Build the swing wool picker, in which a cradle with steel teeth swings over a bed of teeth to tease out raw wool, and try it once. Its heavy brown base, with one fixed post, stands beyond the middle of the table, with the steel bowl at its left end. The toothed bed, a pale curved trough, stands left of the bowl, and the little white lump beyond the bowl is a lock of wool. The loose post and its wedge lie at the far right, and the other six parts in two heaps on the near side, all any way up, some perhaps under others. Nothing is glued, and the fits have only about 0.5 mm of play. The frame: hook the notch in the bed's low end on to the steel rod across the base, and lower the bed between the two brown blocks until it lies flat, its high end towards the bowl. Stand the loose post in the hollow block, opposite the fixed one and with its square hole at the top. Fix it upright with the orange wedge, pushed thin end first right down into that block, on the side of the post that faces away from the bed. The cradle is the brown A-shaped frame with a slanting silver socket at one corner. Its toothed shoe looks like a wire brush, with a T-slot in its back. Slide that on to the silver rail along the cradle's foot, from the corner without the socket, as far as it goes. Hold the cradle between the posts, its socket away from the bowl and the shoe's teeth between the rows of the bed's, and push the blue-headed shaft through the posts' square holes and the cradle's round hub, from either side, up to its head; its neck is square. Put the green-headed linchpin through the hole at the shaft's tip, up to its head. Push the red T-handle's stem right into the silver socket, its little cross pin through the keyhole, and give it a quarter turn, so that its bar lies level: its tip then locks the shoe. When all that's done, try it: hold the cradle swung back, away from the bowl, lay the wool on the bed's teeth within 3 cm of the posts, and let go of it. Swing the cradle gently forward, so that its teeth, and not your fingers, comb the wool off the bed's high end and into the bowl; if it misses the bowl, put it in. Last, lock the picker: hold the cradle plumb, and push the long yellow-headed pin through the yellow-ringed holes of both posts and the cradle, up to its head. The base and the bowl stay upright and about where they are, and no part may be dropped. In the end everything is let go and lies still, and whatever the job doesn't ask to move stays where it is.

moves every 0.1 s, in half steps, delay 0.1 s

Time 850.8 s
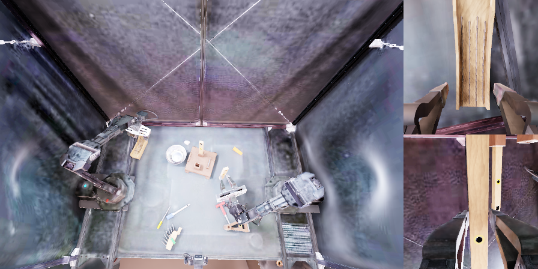C565 R532748309468522592405499468022 L414775368502600502404501528063

L495528488
L495522488
L495520488
L495522488
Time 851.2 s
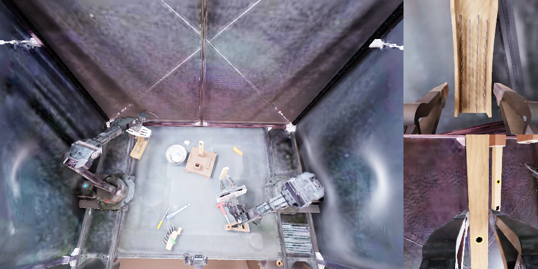C565 R532748309468522592405499468022 L415778368502600502404501528063

L493520488
L495520488
L495520490
L495518488
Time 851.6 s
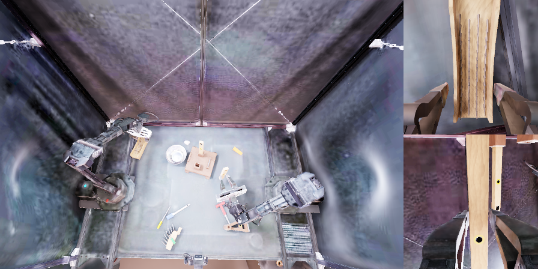C565 R532748309468522592405499468022 L415781368501600502404501528063

L495512488
L495508488
L495506488
L495506490
L495506490
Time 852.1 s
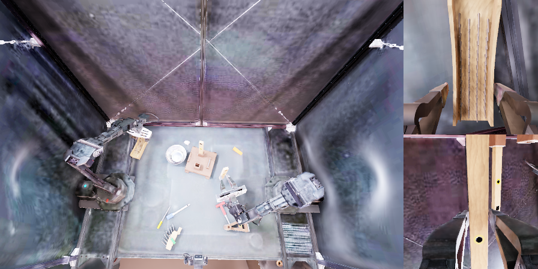C565 R532748309468522592405499468022 L414782367501600502404501528063

L495506490
L498504494
L498502496
hold
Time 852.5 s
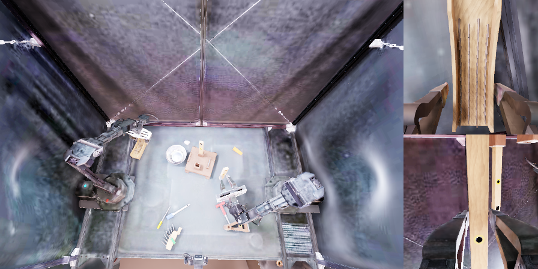C565 R532748309468522592405499468022 L414782366501600501404501528063

hold
L498500502500500500475
L498500502500500500475
L498500500500500500485
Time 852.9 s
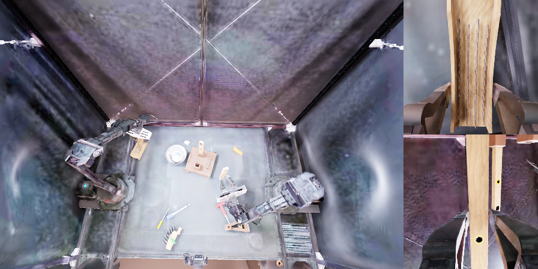C565 R532748309468522592405499468022 L414782366501600501404501528050

L500500500500500500488
L500500500500500500488
L500500500500500500488
L502482498500498500490
L504466496500494498490
L513456487502486498490
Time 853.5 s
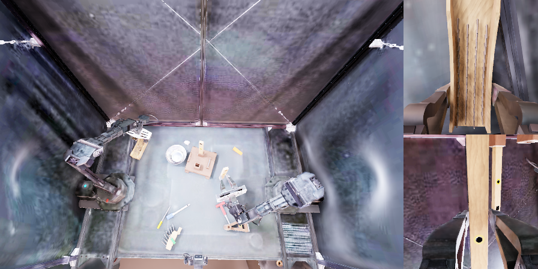C565 R532748309468522592405499468022 L414781365501600499403501526050

L523454483504476498490
L535466472504468498490
L540478462504464498490
L542486456502462498490
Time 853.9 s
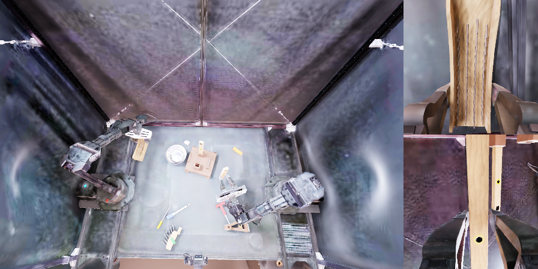C565 R532748309468522592405499468022 L419777359501600499400501505050

L542486456504462498490
L540490454502462500490
L540488454502462500490
L540490456502464500490
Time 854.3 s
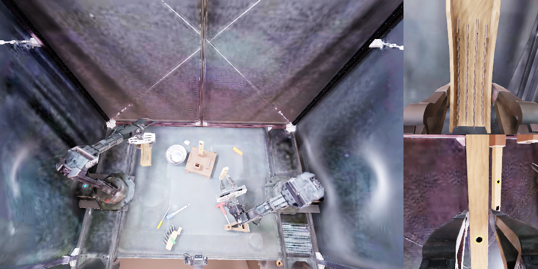C565 R532748309468522592405499468022 L424776352501600499402501481050

L538490454502462498490
L536496456504464498490
L532500460502470500490
L523500475502482500490
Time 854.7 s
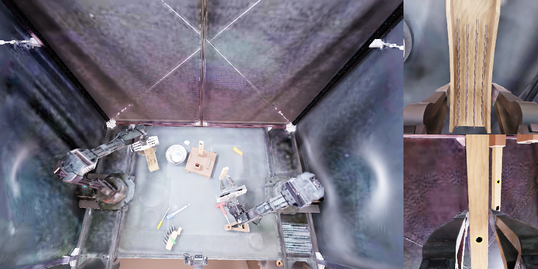C565 R532748309468522592405499468022 L430776344501600500409501459050

L513506485502490500490
L508514492502492500490
L508516494502494500490
L506518492
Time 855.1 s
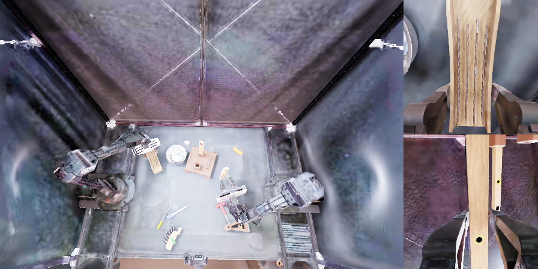C565 R532748309468522592405499468022 L432778342502600501412502453050

L504516494500498500490
L502516496
L502516496
L502518498
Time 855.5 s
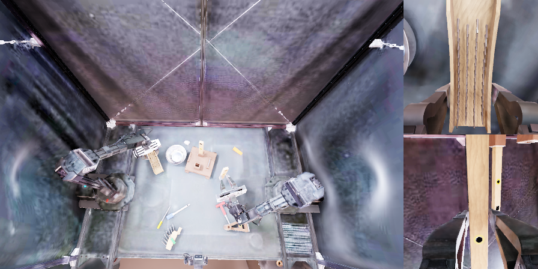C565 R532748309468522592405499468022 L433781342502600501412502452050

L502514498
L500510496
L502504496
hold
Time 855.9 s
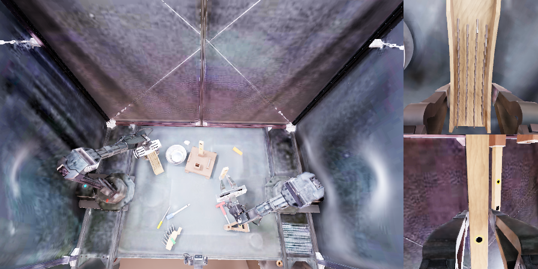C565 R532748309468522592405499468022 L433782342502600501412502452050

hold
L502502496
hold
hold
hold
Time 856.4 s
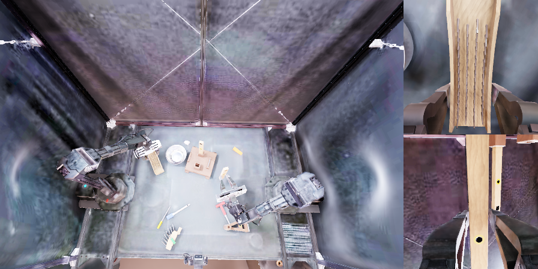C565 R532748309468522592405499468022 L433782342502600501412502452050

hold
L500500500500500502514
L498502498500500502512
L500500500500500500508
hold
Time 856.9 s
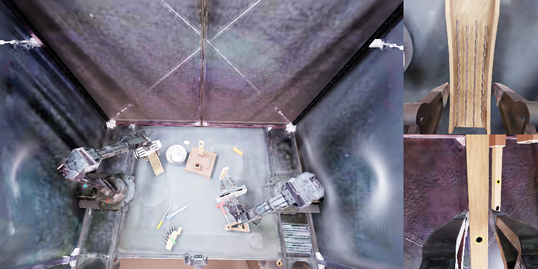C565 R532748309468522592405499468022 L433782341501600501412501452061

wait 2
L498482504
L500466504498500498500
L500452508492500492500
L503442512485500489500
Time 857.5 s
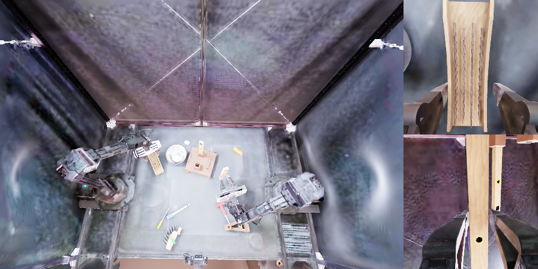C565 R532748309468522592405499468022 L432779340501600497412500453061

L499454518477498485500
L501466518471498482500
L501478518471498480500
L501482518471498482500
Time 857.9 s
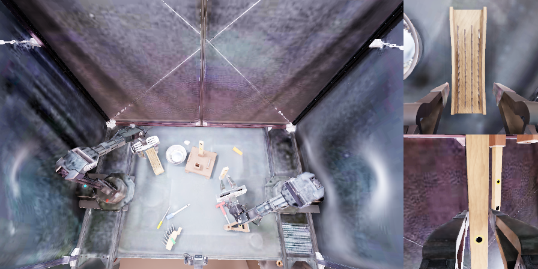C565 R532748309468522592405499468022 L432774342510598481411500454061

L503486516479498485500
L503488512485498489500
L505490510494498492500
L503494510
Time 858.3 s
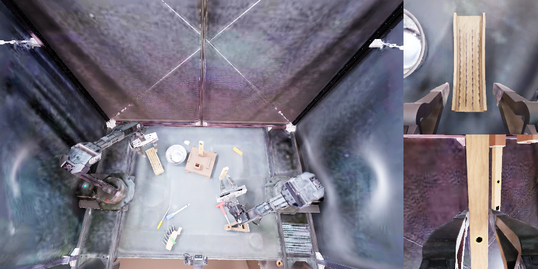C565 R532748309468522592405499468022 L432772343516594470411501454061

L502494508
L503494510
L503494510
L503494510
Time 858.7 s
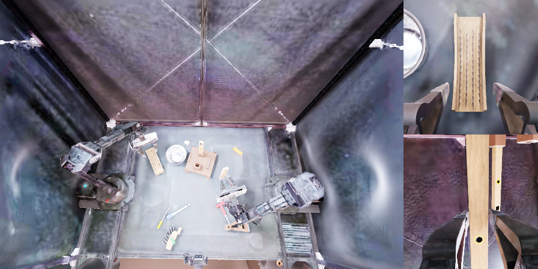C565 R532748309468522592405499468022 L432772343517594470411501454061

L502496508
L500498504
hold
hold
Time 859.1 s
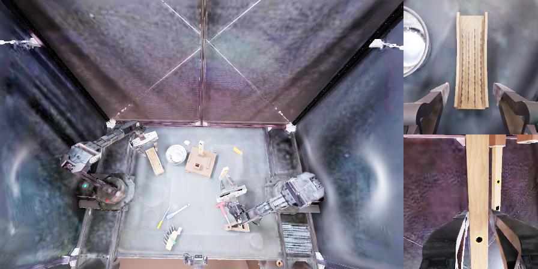C565 R532748309468522592405499468022 L432772344518594471412502453061

hold
L504504498
L506510496500502500500
L508518492
L505524490
L507528484
L505528482
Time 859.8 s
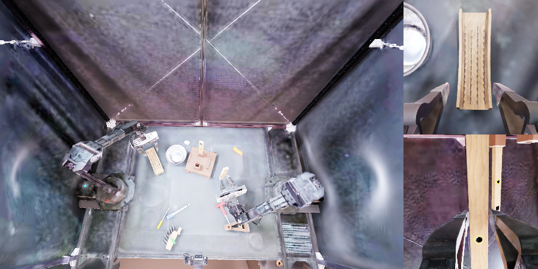C565 R532748309468522592405499468022 L433774345518594472412503453061

L505530480
L507534478
L505532478
L507538476
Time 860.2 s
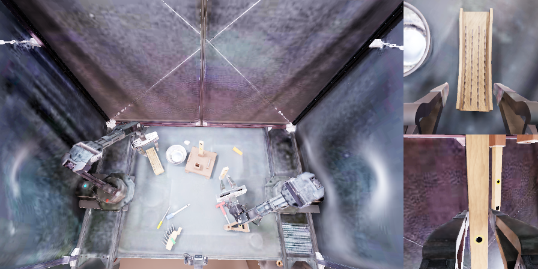C565 R532748309468522592405499468022 L433777344518594472412503453062

L503524482
L501520484
L501518482
L503518482
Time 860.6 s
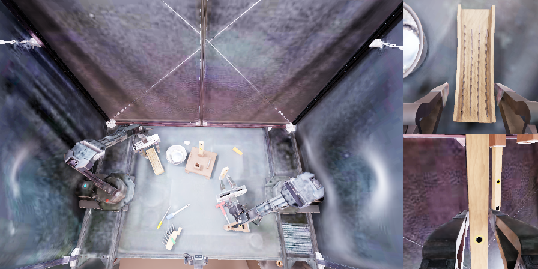C565 R532748309468522592405499468022 L434780343518594472412503453062

L501516484
L501510484
L501508486
L499506486
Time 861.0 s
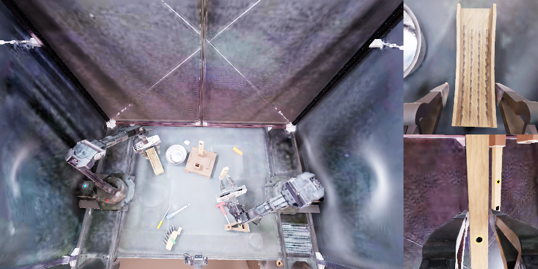C565 R532748309468522592405499468022 L434781343518594472412503453062

L499506486
L499506486
L499504490
L500502494
hold
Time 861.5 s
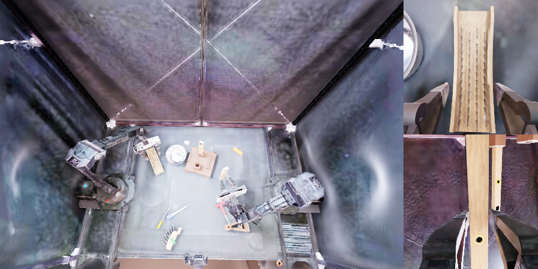C565 R532748309468522592405499468022 L434782341518594471411502454062

hold
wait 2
L500500500500500500476
L500500498498500500476
L500500500498500500486
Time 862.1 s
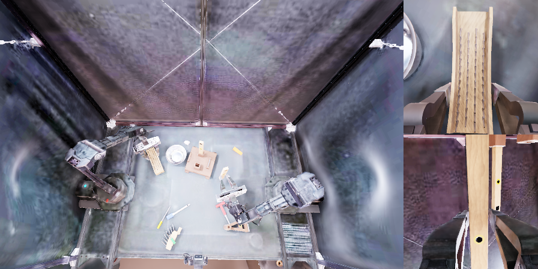C565 R532748309468522592405499468022 L434782341518594471411502454050

L500500500500500500488
L500500500500500500488
L500500500500500500488
L502476498500496502490
L506454496
L521426489506486502490
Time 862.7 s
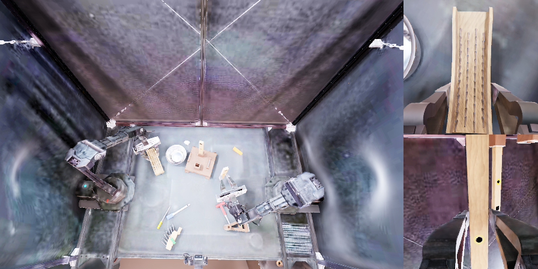C565 R532748309468522592405499468022 L434778339516594469413499452050

L537410484512478499490
L557406479516470499490
L569410476516466499490
L583418484518462499490
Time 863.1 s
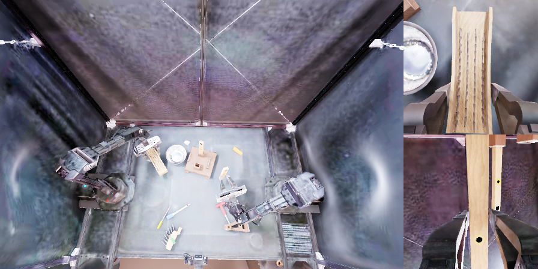C565 R532748309468522592405499468022 L442766334519595476422500437050

L592424489518462497490
L594436499516466497490
L590444505516470497490
L577454508512474497490
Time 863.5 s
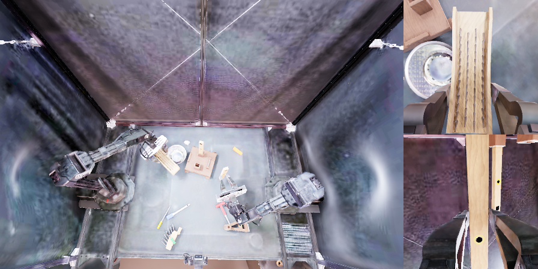C565 R532748309468522592405499468022 L456757332521597488438504422050

L579462512512476499490
L583466514512474499490
L583466514512476497490
L585472518510478497490
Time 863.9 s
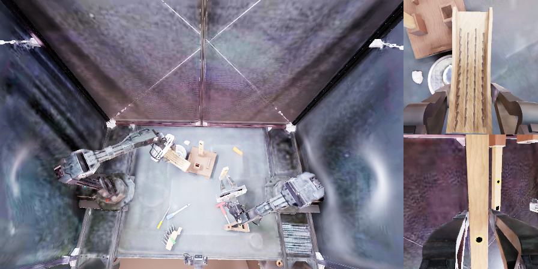C565 R532748309468522592405499468022 L469752332521598496451507413050

L587478523510478497490
L583480526510478497490
L557482517508486498490
L547494518508490496490
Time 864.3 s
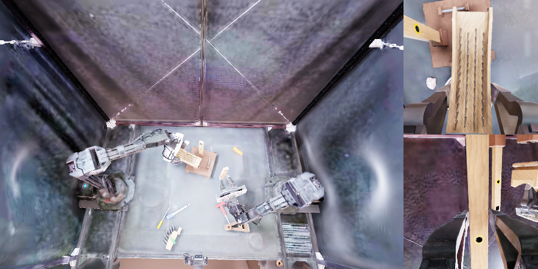C565 R532748309468522592405499468022 L481751335520598502462510408050

L543504518508490496490
L543506518508490496490
L539502516506492496490
L535498512506494496490
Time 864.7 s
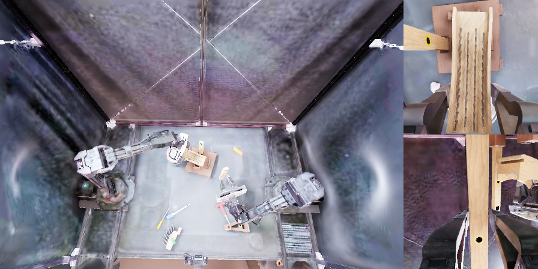C565 R532748309468522592405499468022 L487755337519598505468511406050

L527492511506496494490
L520492509506498494490
L517494509504498494490
L516498507504498496490
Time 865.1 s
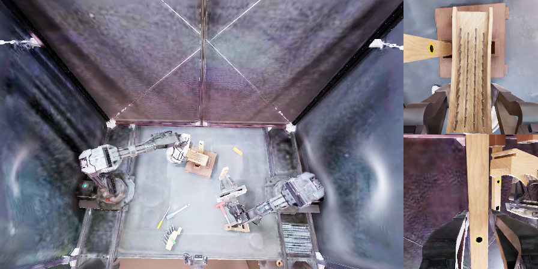C565 R532748309468522592405499468022 L489757338519598506469512406050

L514498507504498496490
L514500507504498496490
L514494505504498494490
L510490505504498494490
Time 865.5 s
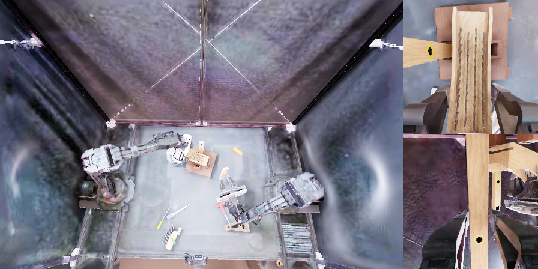C565 R532748309468522592405499468022 L490759338519598507470512405050

L508488504
L506486504
L506488502
L504488504
